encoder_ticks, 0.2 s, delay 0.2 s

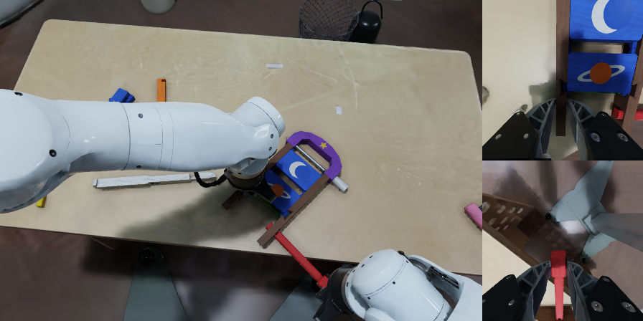R joints -5 -14 -35 -126 -109 -49 6, 267 -216 28, 9 14 -99, -79 61 2, 22. L joints 1 -87 32 -67 -146 51 38, 434 -24 25, 0 1 -100, -57 -82 -1, 16. Camera 181 -62 745, 41 7 -91, 17 -99 0
1996,1888,1655,619,807,1491,2111,22,2061,1062,2410,1286,386,2630,2477,16

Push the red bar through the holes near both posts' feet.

1991,1859,1666,629,840,1491,2134,0,2064,1061,2407,1286,384,2631,2473,0
